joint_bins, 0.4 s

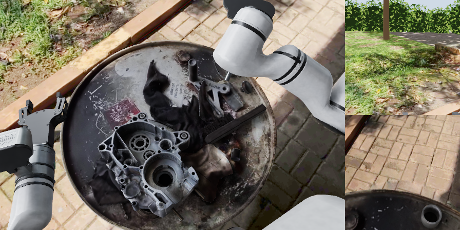R joints 56 108 -95 -80 -174 -109 260, 472 -251 100, 40 -36 -84, -73 -68 -6, 50. L joints -3 -123 88 104 154 33 -168, 526 218 159, 95 -16 -27, -16 -99 3, 62. Camera 142 83 644, 42 -20 -89, -43 -90 0

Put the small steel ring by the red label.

153 130 117 168 137 127 160 202 128 128 128 128 128 128 128 255
